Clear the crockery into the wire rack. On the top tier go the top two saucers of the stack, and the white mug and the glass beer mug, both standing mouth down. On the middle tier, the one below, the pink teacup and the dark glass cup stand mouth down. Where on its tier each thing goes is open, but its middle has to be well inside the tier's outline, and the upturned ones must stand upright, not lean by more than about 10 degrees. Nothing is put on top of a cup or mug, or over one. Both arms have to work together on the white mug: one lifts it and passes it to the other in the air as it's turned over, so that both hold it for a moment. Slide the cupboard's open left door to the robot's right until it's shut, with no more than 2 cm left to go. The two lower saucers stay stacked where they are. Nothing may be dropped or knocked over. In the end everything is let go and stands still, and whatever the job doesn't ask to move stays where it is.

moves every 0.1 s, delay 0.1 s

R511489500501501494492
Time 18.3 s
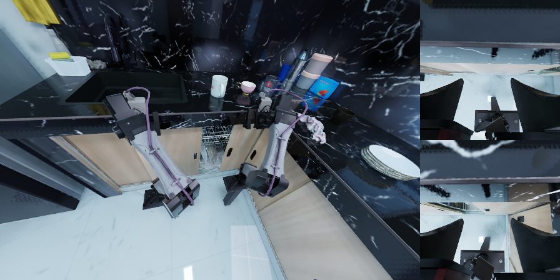C546 R567604386479556580597503523087 L433604355480556580597499524087

R521478501503503488492
R534462500504505481488
R541453496504506477492
R544453493502507476488
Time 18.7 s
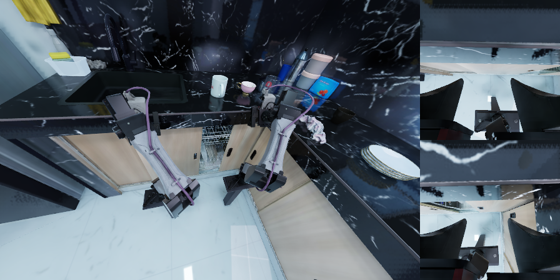C546 R574595385491559581598492516072 L433604355480556580597499524087

R544456491501507476492
R542462489499506477489
R540465489499506477493
R544466485497506475488
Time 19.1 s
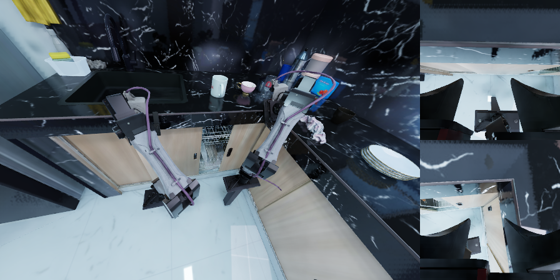C546 R587583381512559580596472506058 L433604355480556580597499524087

R549465479496508473492
R553466473493509472488
R552467469491509472492
R549469463489510472489
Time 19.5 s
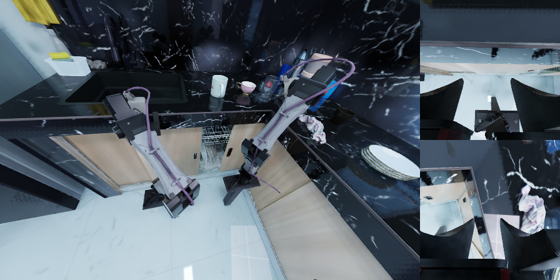C546 R604573373538558572587450494043 L433604355480556580597499524087

R546471459488510472493
R541476456486510476488
R537480457484509479492
R530482459484506482488
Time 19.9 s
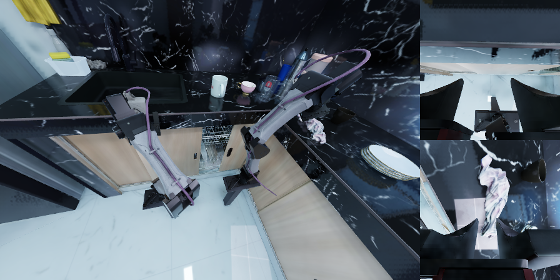C546 R620567358563555554571431488028 L433604355480556580597499524087

R527485461485505485492
R525487461484504487490
R525489461484504489494
R525491456483504491500
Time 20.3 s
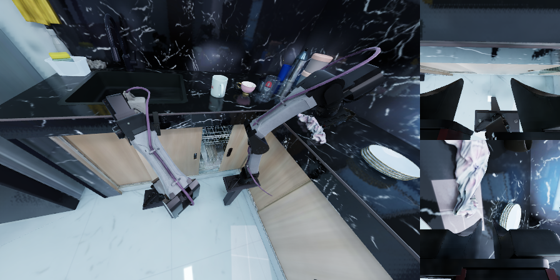C546 R628564344574555538562423490017 L433604355480556580597499524087

R526492453482504492500
R527496449482503493500
R528499447482503494500
R527507454485502497500
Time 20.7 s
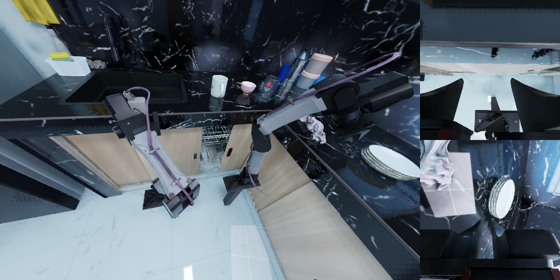C546 R638564323582555517556417498015 L433604355480556580597499524087

R529515461488502500500
R529518477492500500500
R528518489495499498500
R517513496
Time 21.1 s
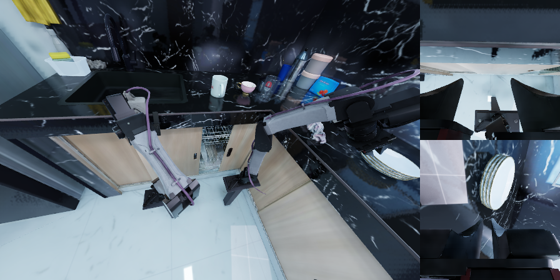C546 R649569313583555510555416505015 L433604355480556580597499524087

R503505501
R497495504
R497493505498499497500
R498494504498499498500
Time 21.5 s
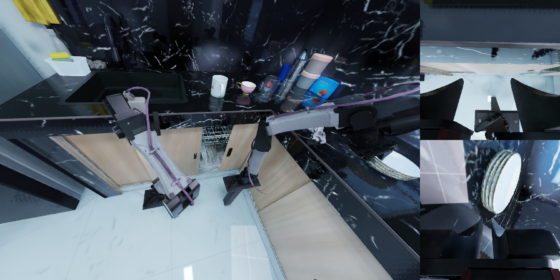C546 R650571312582556509556417504015 L433604355480556580597499524087

R498495504
R498496503
R498497502
R499498502
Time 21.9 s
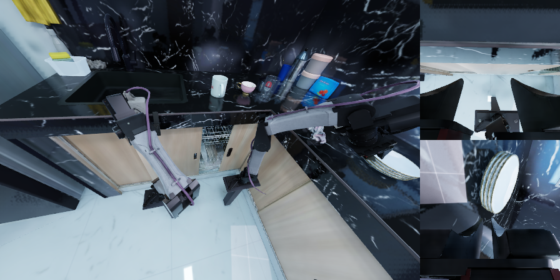C546 R649570313583555509555416506015 L433604355480556580597499524087

hold
hold
hold
hold
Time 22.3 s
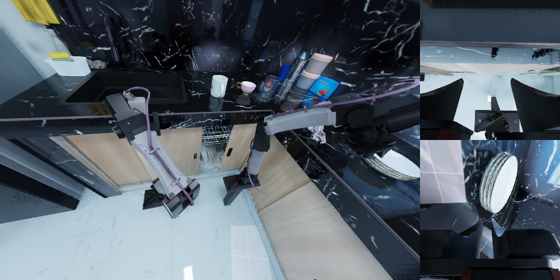C546 R649570313583555509554416506015 L433604355480556580597499524087

R508507500501500501500
R516513501501501502500
R519514503501501502500
R519512503501501501500
R514510500502502501500
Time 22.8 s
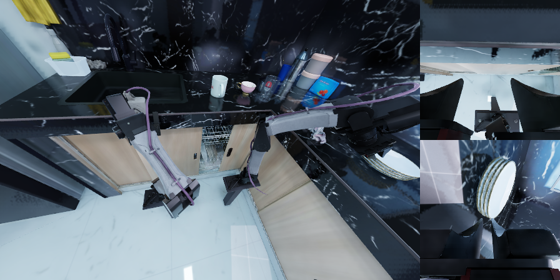C546 R654571315584553510552415509015 L433604355480556580597499524087

R508510498503502503500
R504508497503502503500
R504507497503502503500
R504507498503502502500
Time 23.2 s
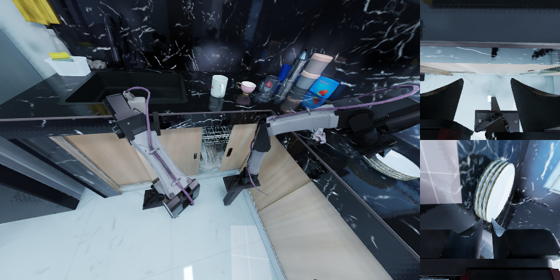C546 R655572315584553509552415510015 L433604355480556580597499524087

R504507497503502502500
R503506498503502502500
R503505499
R502503499
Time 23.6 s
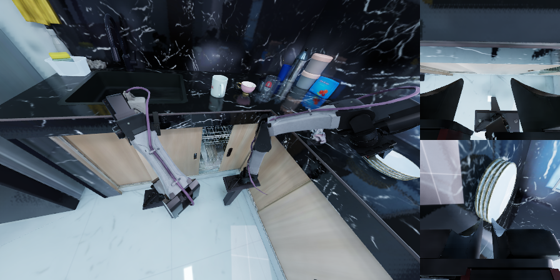C546 R656573315584554509553416507015 L433604355480556580597499524087

hold
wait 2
R502501501
R505502501
R506502501
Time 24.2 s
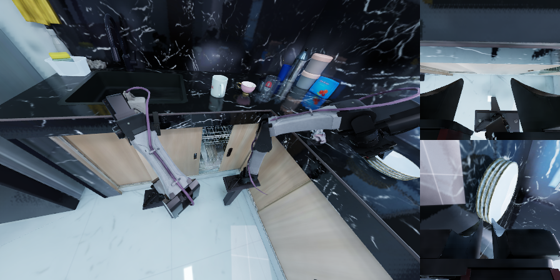C546 R657573315584554509554416506015 L433604355480556580597499524087

R507502500
R507502500
R506501500
R506500501
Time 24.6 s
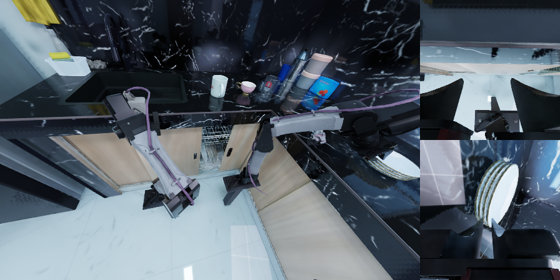C546 R659575315583555509554416506015 L433604355480556580597499524087

R506499501
R507500501
R507500501
R505499501
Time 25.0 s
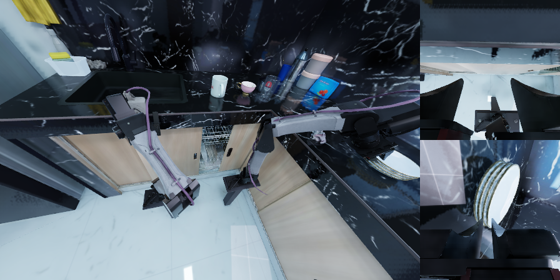C546 R660575315583555509554416505015 L433604355480556580597499524087

R504499501
R503499501500499499485
R503499501500499499485
R503499501500499499496
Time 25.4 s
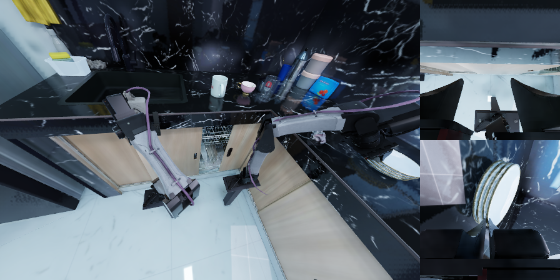C546 R660575315583555509554416505005 L433604355480556580597499524087

R502499501500499500495
R501499501500499500495
R501499502
R501499502
R501499502
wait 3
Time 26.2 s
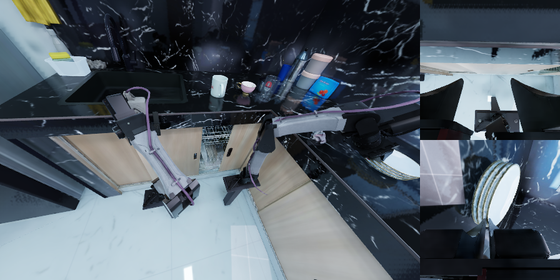C546 R661575315583554509554416506005 L433604355480556580597499524087

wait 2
R496495499499499500495
R493492499498499501495
R489491498498499502495
R486491496498499502495
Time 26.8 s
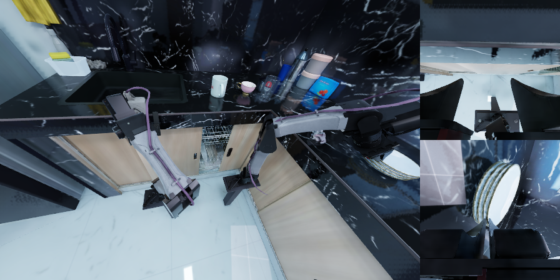C546 R659574316581557510557418506005 L433604355480556580597499524087

R486493496498500502495
R487495496499500502495
R491496496
R494497495
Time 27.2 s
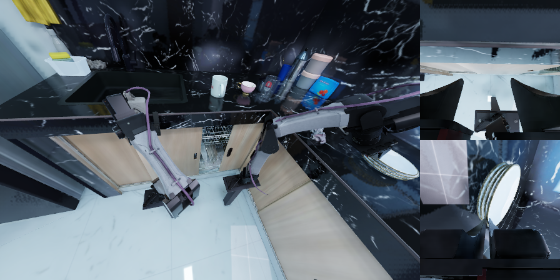C546 R656573316579560511560420507005 L433604355480556580597499524087

R496498495
R496498495
R496498495
R496498495
R496498495
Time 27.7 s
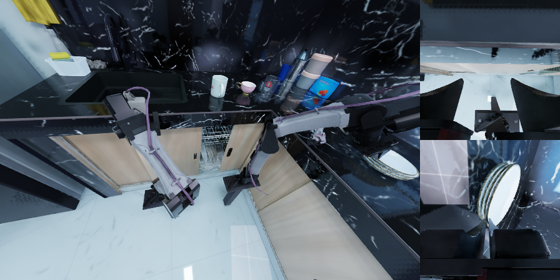C546 R656573316579560511560420507005 L433604355480556580597499524087

R497498496
R497498498
R497498498
R497498498
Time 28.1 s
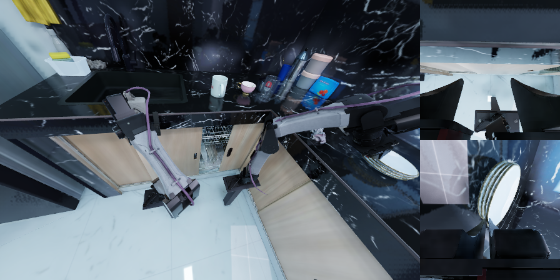C546 R656573315579560510560420507005 L433604355480556580597499524087

R497498499
R498498499
R498498499
R498498500
R498498500
R498498500
R499498500
hold
R500499500500500500514
R500499500500500500513
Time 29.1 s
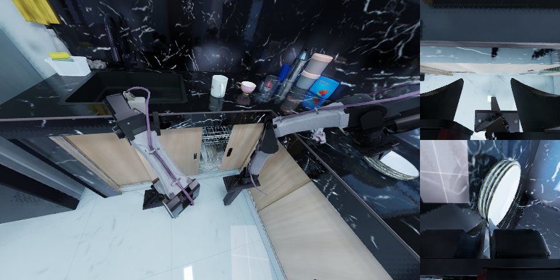C546 R655573315579560510560420507007 L433604355480556580597499524087

R502500501500500500510
R504501501
R507502501
R509503501
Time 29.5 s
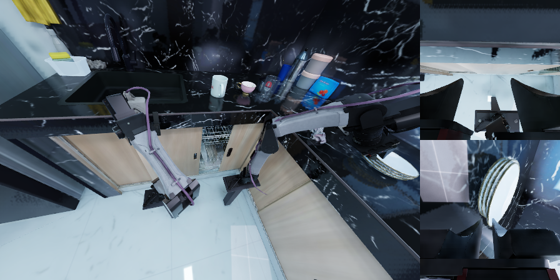C546 R655572314580560509560420507017 L433604355480556580597499524087

R509504501
R509504502
R508505502
R508505503
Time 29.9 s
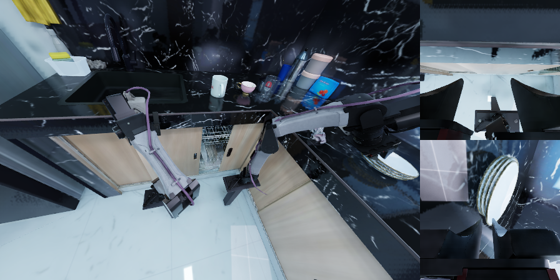C546 R655572314580560508559420508017 L433604355480556580597499524087

R508506503
R508506503
R507506502
R506507501
R505506501
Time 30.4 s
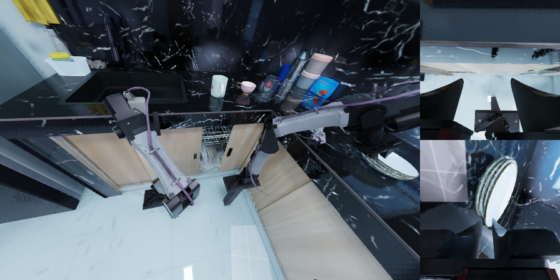C546 R657573314580560508559420507017 L433604355480556580597499524087

R502503501
hold
R500501500500500500482
R500502500500500500482
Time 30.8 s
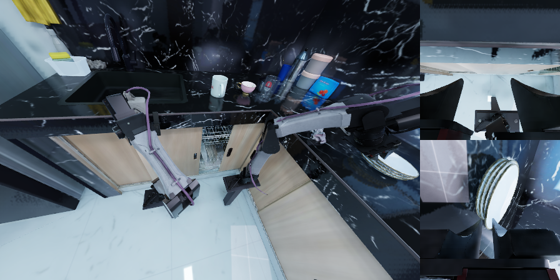C546 R657573314580560509560420507006 L433604355480556580597499524087

R500502500500500500494
R499501501500500500494
R498501501500500501494
R498501501
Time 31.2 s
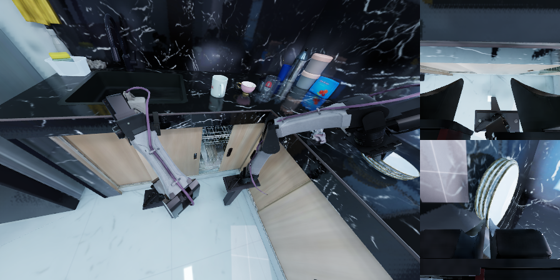C546 R658573314580560509559420507006 L433604355480556580597499524087

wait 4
R500493500500500499494
R502486499499500497494
R501477498499500497494
R501470497499501496494
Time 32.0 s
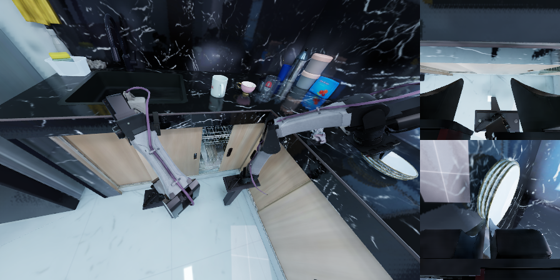C546 R656573315578562509562422506006 L433604355480556580597499524087

R490462515499499493494
R480458533500498491494
R470460550501495490494
R468464554501494489494
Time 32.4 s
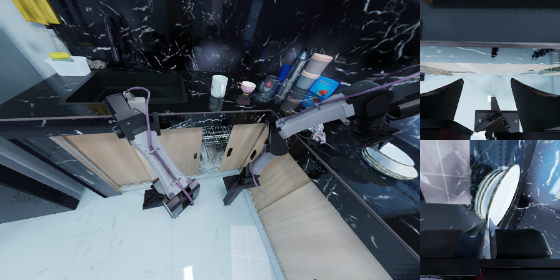C546 R652565323578561513561421508006 L433604355480556580597499524087

R463471554502493491494
R458469552503493489494
R454468549504492488494
R452470546506491488494
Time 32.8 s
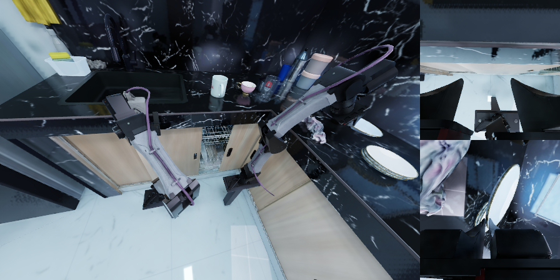C546 R639559350577557530554418518006 L433604355480556580597499524087

R453475541507490489494
R455478536508491490494
R458482530508491492494
R462484527508491494494
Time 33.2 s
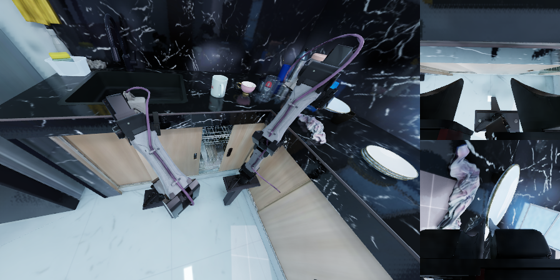C546 R622555368571550550543413525006 L433604355480556580597499524087

R463486524509491495494
R462487523509490495494
R460488518510489496494
R459486515511489496494
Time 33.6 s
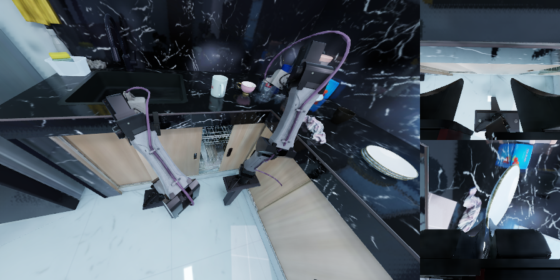C546 R602553383554545571533411532006 L433604355480556580597499524087

R458487511512489497494
R457489508512488498494
R457492503512487500494
R456493500512486502494
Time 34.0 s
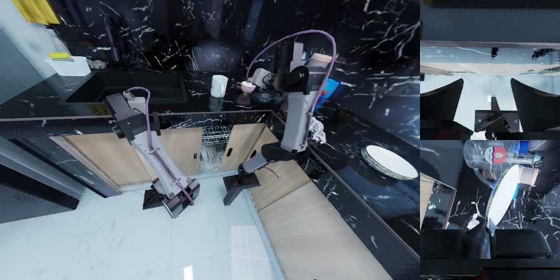C546 R581553389532540586521409535006 L433604355480556580597499524087

R454495496512485503494
R452498493511483504494
R451502488510482504494
R451504485509482504494
